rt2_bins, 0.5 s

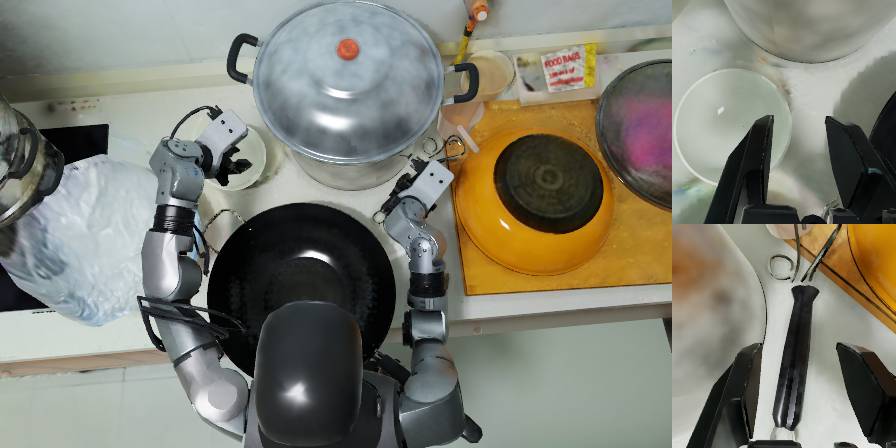R 404 -162 91, 68 -25 -69, -56 -78 -27, 46. L 422 166 170, 39 -45 -80, -75 -66 0, 32. Camera 33 -23 1023, 30 2 -95, 2 -100 -1

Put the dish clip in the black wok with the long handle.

0 138 137 92 130 150 108 117 128 128 128 128 128 128 154
